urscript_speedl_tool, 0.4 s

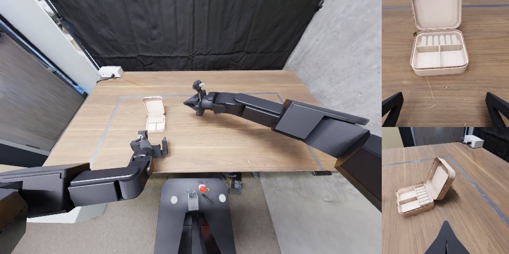R -25 380 346, -89 35 30, 32 -1 95, 0. L -177 469 202, -3 49 87, 100 2 2, 100. Base. Camera 508, 0 87 50, 100 0 0

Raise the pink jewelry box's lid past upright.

speedl(in_tool([0.000, 0.000, 0.000, 0.00, 0.00, 0.00]), a=5) # right
rq_move(255) # right
speedl(in_tool([0.024, 0.000, -0.005, -0.01, 0.05, -0.03]), a=5) # left
rq_move(0) # left
set_base([0.000, 0.000, 0.000])
